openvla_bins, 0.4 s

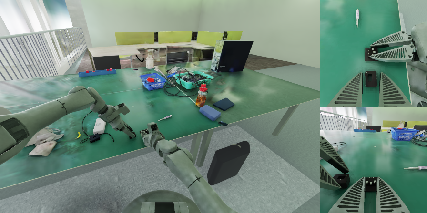R -97 160 834, -41 -9 91, 90 -23 38, 30. L -176 165 804, 44 62 65, 44 48 -76, 45. Base. Camera 608, 1 -84 -54

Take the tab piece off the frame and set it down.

128 121 125 129 128 129 47 121 103 106 127 129 128 99 128 128 128
